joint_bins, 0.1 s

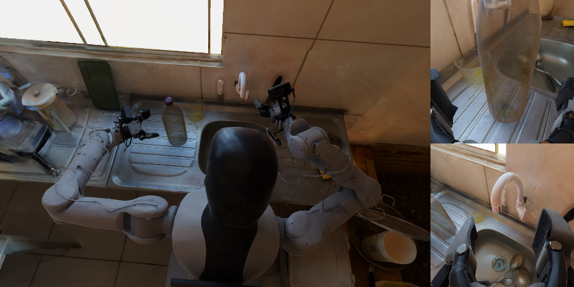R joints 2 -34 47 -128 -7 37 57, 444 -106 428, 84 51 -18, 52 -85 1, 69. L joints 41 -2 -28 -88 35 -55 41, 434 338 205, 48 -88 1, -88 -48 0, 119. Camera -122 36 1106, 47 2 -88, 9 -100 2

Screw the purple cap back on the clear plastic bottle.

done
